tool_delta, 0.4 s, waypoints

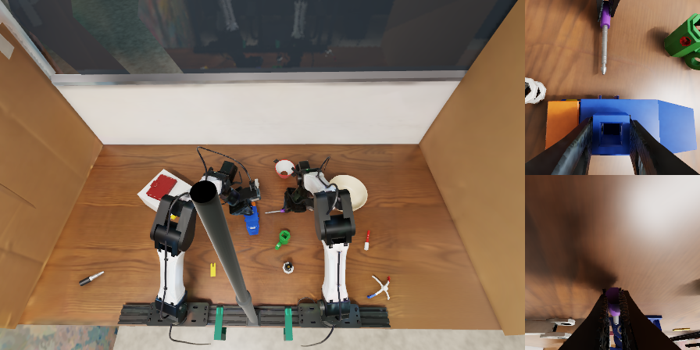R 88 992 484, -42 91 -7, 15 -1 -99, 13. L -64 948 462, 58 81 -9, 14 -21 -97, 27. Camera 1017, -1 83 55, 100 1 0

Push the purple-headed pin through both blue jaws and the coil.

R500500500500500501487 L475497515501491499473
